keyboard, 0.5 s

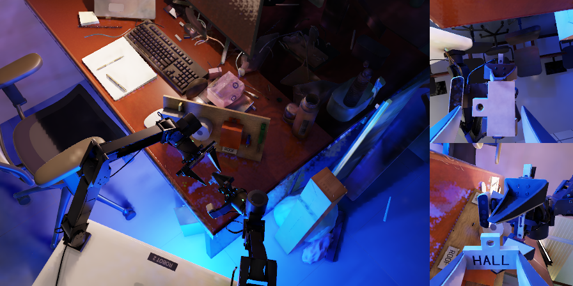R 7 1095 511, -65 14 74, -23 -97 -2, 55. L -12 1090 520, 66 42 -63, 74 -18 65, 65. Camera 1244, 0 86 51, 100 0 0

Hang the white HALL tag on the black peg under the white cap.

R> a5 f7 w10 k2 e4 j7 x41 L> a42 r21 w34 i7 e1 j1
